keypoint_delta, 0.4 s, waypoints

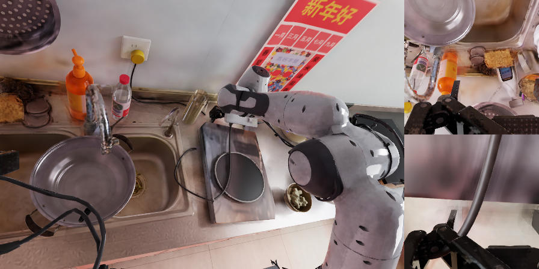R 398 820 611, 0 100 0, -100 0 -6, 87. L -214 426 153, -11 87 49, -97 0 -23, 88. Camera 828, 30 80 52, 94 -35 0

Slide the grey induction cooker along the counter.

R502497489504500500495500499
